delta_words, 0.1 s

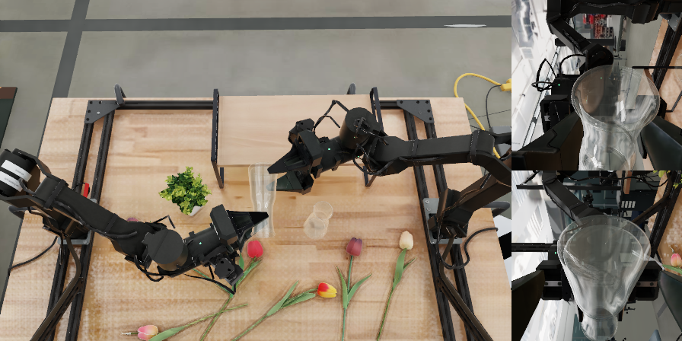R 34 749 324, -91 0 -42, 0 100 1, 81. L 10 750 240, 90 1 43, -1 100 0, 39. Camera 1014, 0 91 42, 100 0 0

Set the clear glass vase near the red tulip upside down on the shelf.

R left 16 near 7 tipaway 0 L close 39
